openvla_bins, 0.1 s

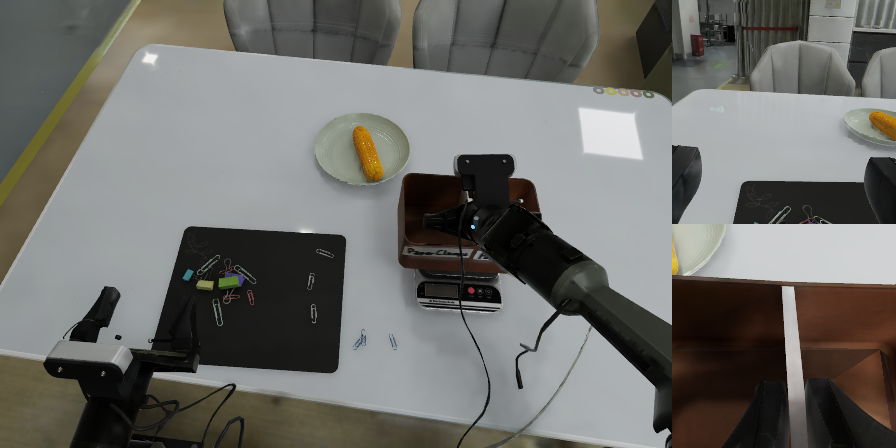R 209 -14 715, 7 -16 98, 100 -4 -8, 7. L -238 101 588, 9 -83 55, 100 9 -3, 83. Camera 733, 0 -53 -85

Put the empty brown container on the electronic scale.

128 129 130 128 128 128 0 128 128 128 128 128 128 255
